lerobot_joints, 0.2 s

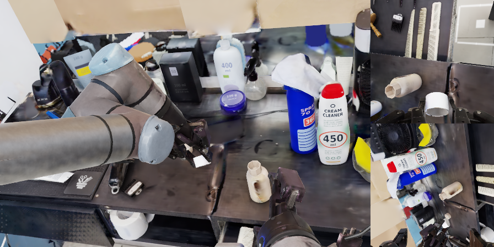R joints 107 -85 137 -203 -68 -73, 450 73 257, 66 60 -45, -61 8 -79, 88. L joints 87 -74 111 -138 -110 -29, 578 315 128, 17 -35 -92, -38 84 -39, 35. Camera 87 -176 844, 53 54 -66, 54 -81 -23
{"right_j1.pos": 106.6, "right_j2.pos": -84.9, "right_j3.pos": 137.5, "right_j4.pos": -203.2, "right_j5.pos": -68.0, "right_j6.pos": -73.4, "right_grip.pos": 100, "left_j1.pos": 86.7, "left_j2.pos": -74.4, "left_j3.pos": 111.2, "left_j4.pos": -138.0, "left_j5.pos": -109.7, "left_j6.pos": -29.0, "left_grip.pos": 40}

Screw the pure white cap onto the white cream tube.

{"right_j1.pos": 108.3, "right_j2.pos": -78.9, "right_j3.pos": 136.0, "right_j4.pos": -211.2, "right_j5.pos": -67.9, "right_j6.pos": -75.1, "right_grip.pos": 100, "left_j1.pos": 87.5, "left_j2.pos": -73.6, "left_j3.pos": 107.2, "left_j4.pos": -129.9, "left_j5.pos": -112.5, "left_j6.pos": -30.8, "left_grip.pos": 0}
